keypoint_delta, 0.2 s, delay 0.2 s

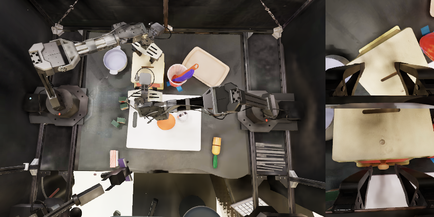R -80 954 292, 3 75 66, 100 1 -5, 45. L -83 899 420, 1 100 1, 83 0 -56, 58. Camera 1019, -1 98 20, 100 1 0

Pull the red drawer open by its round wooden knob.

R503509506505501499497500500 L500508501495501499494499498
